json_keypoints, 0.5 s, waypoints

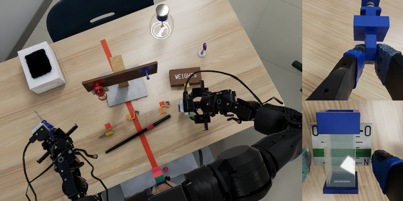R 230 -197 56, 27 37 -89, 94 -31 15, 51. L 331 278 79, 68 23 -69, 37 -93 6, 8. Camera 76 21 1105, 21 -9 -97, -39 -92 0
{"right": {"points": [198.4, -242.0, 162.3, 196.9, -186.3, 50.2, 263.7, -208.4, 60.9]}, "left": {"points": [249.4, 250.3, 161.9, 336.4, 265.6, 79.4, 326.0, 291.3, 77.9]}}

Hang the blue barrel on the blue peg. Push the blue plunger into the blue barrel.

{"right": {"points": [201.0, -204.9, 156.8, 215.7, -135.3, 56.1, 268.9, -145.4, 72.9]}, "left": {"points": [207.2, 240.2, 197.9, 283.6, 227.7, 105.7, 281.1, 247.4, 103.1]}}
